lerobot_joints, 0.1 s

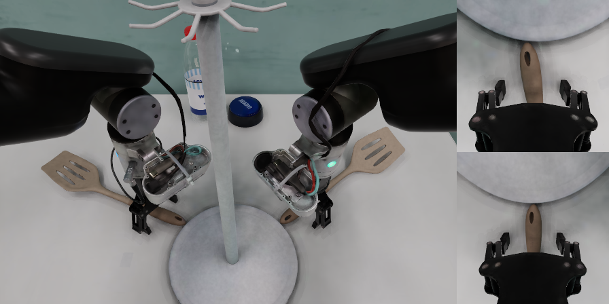R joints 94 19 -124 -73 17 15 54, 488 -106 18, 10 0 -99, 82 57 9, 70. L joints -86 21 119 -63 -6 -7 -59, 496 155 15, 2 2 -100, -83 56 0, 70. Camera 180 22 501, 68 0 -73, -4 -100 -4
{"right_j1.pos": 93.6, "right_j2.pos": 19.3, "right_j3.pos": -124.1, "right_j4.pos": -72.6, "right_j5.pos": 16.7, "right_j6.pos": 15.2, "right_j7.pos": 54.3, "right_grip.pos": 100, "left_j1.pos": -86.1, "left_j2.pos": 20.6, "left_j3.pos": 119.2, "left_j4.pos": -62.6, "left_j5.pos": -6.4, "left_j6.pos": -7.4, "left_j7.pos": -58.5, "left_grip.pos": 100}

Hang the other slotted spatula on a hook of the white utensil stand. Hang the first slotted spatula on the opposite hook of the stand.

{"right_j1.pos": 93.6, "right_j2.pos": 19.3, "right_j3.pos": -124.1, "right_j4.pos": -72.5, "right_j5.pos": 16.7, "right_j6.pos": 15.2, "right_j7.pos": 54.3, "right_grip.pos": 99, "left_j1.pos": -86.7, "left_j2.pos": 22.3, "left_j3.pos": 119.2, "left_j4.pos": -66.7, "left_j5.pos": -5.7, "left_j6.pos": -2.6, "left_j7.pos": -56.6, "left_grip.pos": 100}
